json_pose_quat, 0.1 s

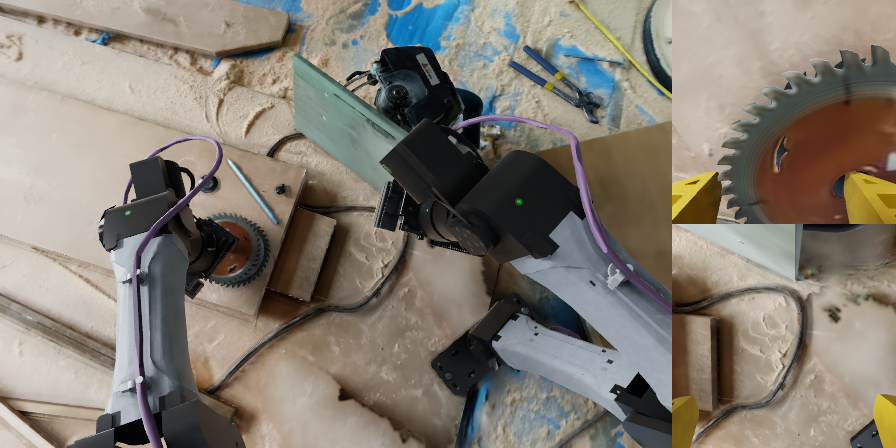R 211 -204 198, 24 -10 -96, -77 -63 -13, 87. L 380 80 84, 3 1 -100, 30 -95 0, 57. Camera 149 -9 770, 22 -16 -96, -61 -79 -1
{"right": {"position": [0.211, -0.204, 0.198], "rotation": [0.006, -0.892, 0.433, -0.133], "gripper": 0.087}, "left": {"position": [0.380, 0.080, 0.084], "rotation": [0.004, -0.988, -0.152, -0.015], "gripper": 0.057}}

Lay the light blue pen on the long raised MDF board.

{"right": {"position": [0.182, -0.232, 0.191], "rotation": [-0.017, -0.865, 0.479, -0.149]}, "left": {"position": [0.375, 0.072, 0.071], "rotation": [-0.006, -0.988, -0.157, 0.000], "gripper": 0.052}}
